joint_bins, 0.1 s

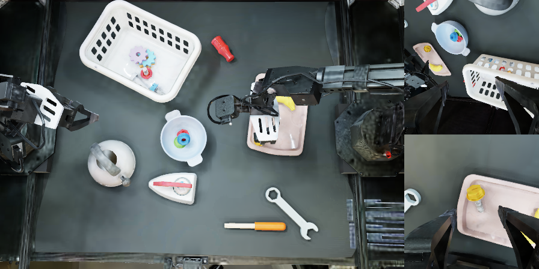R joints -12 0 34 15 59 -22, 10 -170 80, -22 0 -97, 97 4 -22, 53. L joints -2 -44 41 3 63 114, 6 222 253, 1 -51 -86, 48 76 -45, 60. Camera -200 -29 998, 21 1 -98, 1 -100 -1

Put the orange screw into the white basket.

128 129 128 128 127 128 228 128 128 128 128 128 128 253
